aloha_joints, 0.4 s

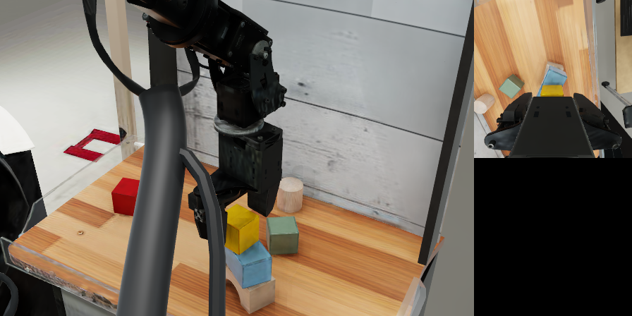R joints -10 2 36 2 54 91, 249 -47 90, 0 0 -100, -97 23 0, 55. Camera -136 -258 436, 74 40 -54, 48 -88 0
[-0.168, 0.027, 0.633, 0.030, 0.935, 1.591, 0.99]

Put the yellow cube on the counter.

[-0.159, 0.046, 0.646, 0.019, 0.908, 1.579, 1.00]
